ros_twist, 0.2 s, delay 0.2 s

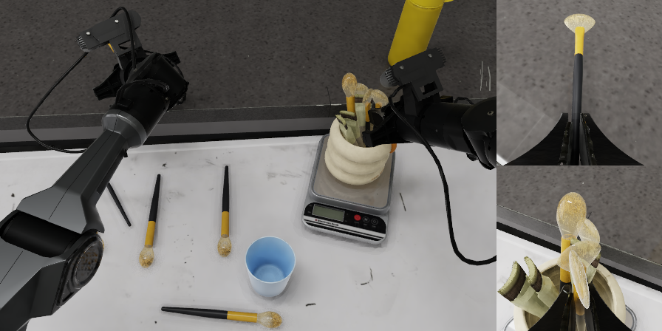R 488 -226 179, 71 33 -62, 43 -90 2, 7. L 625 178 153, 72 36 -60, 49 -87 7, 5. Camera 8 -8 717, 59 -2 -81, -4 -100 0

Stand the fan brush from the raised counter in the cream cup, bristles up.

right_twist: {linear: {x: -0.002, y: 0.000, z: -0.006}, angular: {x: 0.00, y: 0.00, z: 0.00}}
right_gripper: {position: 0.027}
left_twist: {linear: {x: -0.054, y: -0.006, z: 0.093}, angular: {x: 0.03, y: -0.16, z: -0.05}}
left_gripper: {position: 0.000}
